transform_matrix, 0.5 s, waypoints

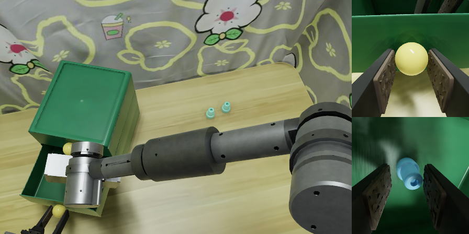R 399 239 124, 16 25 -95, 23 93 29, 31. L 333 306 119, 81 -40 -42, -44 -90 1, 31. Camera 132 64 897, 45 -10 -89, -22 -98 0
right matrix: -0.961 0.226 0.160 0.399 0.261 0.931 0.255 0.239 -0.091 0.286 -0.954 0.124; gripper: 0.031
left matrix: 0.380 -0.439 0.814 0.333 -0.180 -0.899 -0.400 0.306 0.907 0.005 -0.421 0.119; gripper: 0.031

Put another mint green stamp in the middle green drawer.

right matrix: -0.961 0.225 0.160 0.392 0.260 0.932 0.252 0.210 -0.093 0.284 -0.954 0.190; gripper: 0.040
left matrix: 0.380 -0.439 0.814 0.333 -0.181 -0.898 -0.400 0.306 0.907 0.004 -0.421 0.119; gripper: 0.020
